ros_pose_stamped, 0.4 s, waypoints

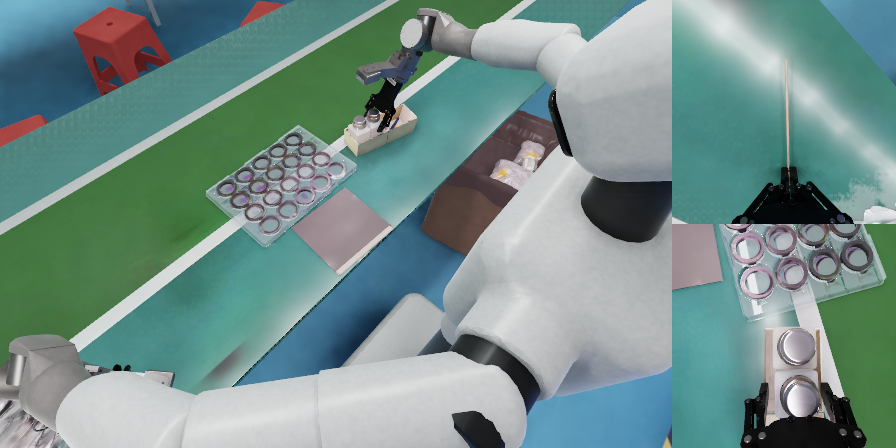R 561 -328 77, 11 42 -90, 97 -25 1, 62. L 439 577 7, 0 0 -100, -67 74 0, 1. Camera 67 351 821, 37 -38 -85, -72 -70 0
right_pose: {position: {x: 0.5611, y: -0.3276, z: 0.0766}, orientation: {x: -0.770, y: -0.599, z: -0.178, w: 0.134}}
right_gripper: {position: 0.0621}
left_pose: {position: {x: 0.4394, y: 0.5774, z: 0.0066}, orientation: {x: -0.362, y: 0.932, z: 0.000, w: 0.002}}
left_gripper: {position: 0.0006}

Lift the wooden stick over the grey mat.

right_pose: {position: {x: 0.5612, y: -0.3276, z: 0.0768}, orientation: {x: -0.770, y: -0.598, z: -0.178, w: 0.134}}
right_gripper: {position: 0.0629}
left_pose: {position: {x: 0.4377, y: 0.5766, z: 0.0213}, orientation: {x: -0.361, y: 0.933, z: 0.002, w: 0.001}}
left_gripper: {position: 0.0000}
